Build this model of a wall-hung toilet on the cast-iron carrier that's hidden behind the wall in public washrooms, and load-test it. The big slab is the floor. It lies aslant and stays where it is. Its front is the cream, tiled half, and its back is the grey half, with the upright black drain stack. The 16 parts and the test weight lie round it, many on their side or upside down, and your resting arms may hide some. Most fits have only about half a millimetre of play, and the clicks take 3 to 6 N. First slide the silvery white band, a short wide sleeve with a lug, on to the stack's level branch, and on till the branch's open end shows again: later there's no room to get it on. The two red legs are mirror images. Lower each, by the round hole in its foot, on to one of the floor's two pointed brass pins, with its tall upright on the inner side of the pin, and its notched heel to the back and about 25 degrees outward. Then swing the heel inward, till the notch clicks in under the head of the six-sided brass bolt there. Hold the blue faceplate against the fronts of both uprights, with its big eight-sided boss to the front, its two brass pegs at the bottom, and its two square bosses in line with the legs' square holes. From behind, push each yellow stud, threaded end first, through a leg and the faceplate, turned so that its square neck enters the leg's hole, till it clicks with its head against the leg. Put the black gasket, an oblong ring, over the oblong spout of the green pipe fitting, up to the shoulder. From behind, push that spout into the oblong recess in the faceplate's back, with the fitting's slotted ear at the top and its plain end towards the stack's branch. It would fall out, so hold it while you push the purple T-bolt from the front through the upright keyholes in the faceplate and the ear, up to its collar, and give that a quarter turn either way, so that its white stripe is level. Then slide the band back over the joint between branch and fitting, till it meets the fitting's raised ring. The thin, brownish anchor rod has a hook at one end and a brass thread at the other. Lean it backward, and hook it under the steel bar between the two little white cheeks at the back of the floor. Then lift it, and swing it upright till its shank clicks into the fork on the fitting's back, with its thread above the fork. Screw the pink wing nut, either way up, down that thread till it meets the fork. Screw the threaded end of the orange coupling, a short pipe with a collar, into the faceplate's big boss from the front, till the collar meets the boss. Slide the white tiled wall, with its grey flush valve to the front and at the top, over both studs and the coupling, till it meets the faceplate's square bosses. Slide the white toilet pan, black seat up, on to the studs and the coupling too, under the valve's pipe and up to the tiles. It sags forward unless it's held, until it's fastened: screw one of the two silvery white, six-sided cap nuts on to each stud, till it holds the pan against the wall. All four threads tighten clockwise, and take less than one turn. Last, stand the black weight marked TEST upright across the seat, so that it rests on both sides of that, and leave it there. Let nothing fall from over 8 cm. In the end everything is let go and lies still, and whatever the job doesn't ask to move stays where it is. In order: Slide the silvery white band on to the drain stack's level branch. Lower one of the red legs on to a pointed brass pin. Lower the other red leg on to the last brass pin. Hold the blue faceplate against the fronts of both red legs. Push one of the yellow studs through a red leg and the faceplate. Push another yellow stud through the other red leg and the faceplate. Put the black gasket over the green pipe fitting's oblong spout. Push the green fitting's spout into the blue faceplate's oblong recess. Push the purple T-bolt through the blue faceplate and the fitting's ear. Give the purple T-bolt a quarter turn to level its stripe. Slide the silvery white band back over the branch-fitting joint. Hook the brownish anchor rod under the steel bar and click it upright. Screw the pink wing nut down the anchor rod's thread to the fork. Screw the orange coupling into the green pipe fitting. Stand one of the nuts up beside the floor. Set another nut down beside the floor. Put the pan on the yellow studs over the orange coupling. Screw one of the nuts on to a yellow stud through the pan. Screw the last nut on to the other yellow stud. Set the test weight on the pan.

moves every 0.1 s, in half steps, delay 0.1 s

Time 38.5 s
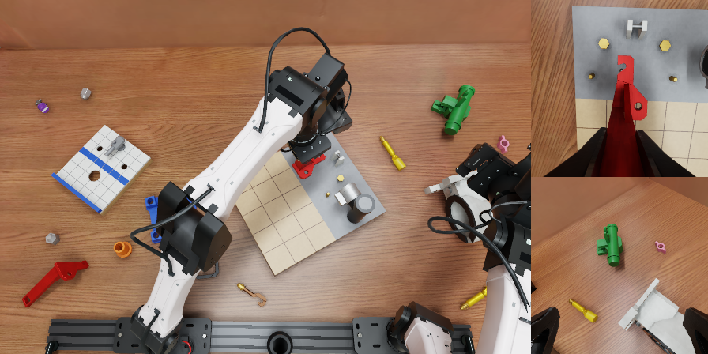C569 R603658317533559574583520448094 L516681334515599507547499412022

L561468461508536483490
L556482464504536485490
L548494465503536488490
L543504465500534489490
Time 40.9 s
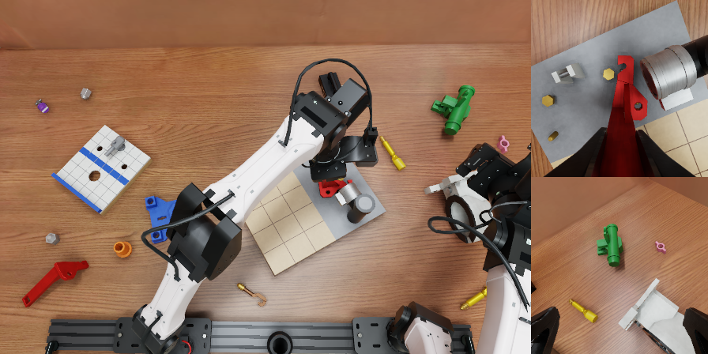C569 R603658317533559574583520448094 L530689326525597499506498400022

L499486503
L499494503
hold
hold
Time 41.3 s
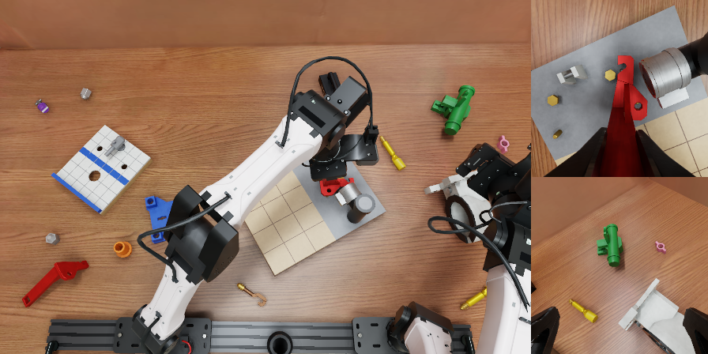C569 R603658317533559574583520448094 L530687326526597501506499400022

hold
L501504502501500502490
L503508501502500504490
L503512501
L501516502
L500516500
L497518497
L497514497
L497512497
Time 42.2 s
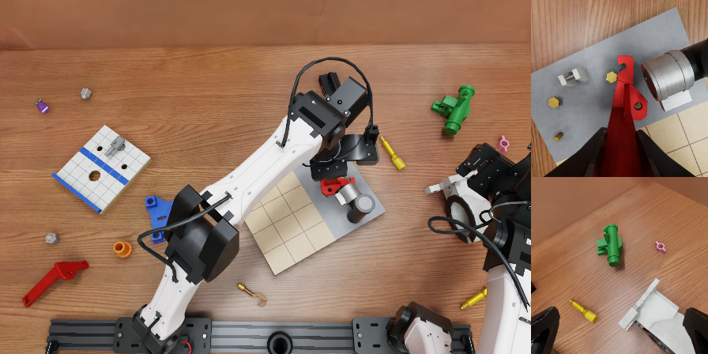C569 R603658317533559574583520448094 L530687326526596501506500400022

L497512497
L497512497
L497510499
L498506501
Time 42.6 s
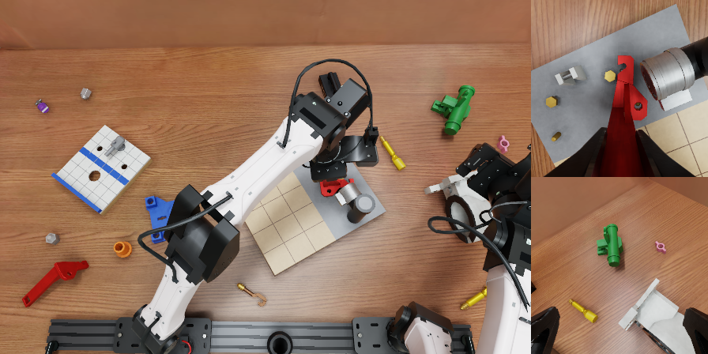C569 R603658317533559574583520448094 L530688326525597501506500400022

L498504501
L500504500
hold
hold
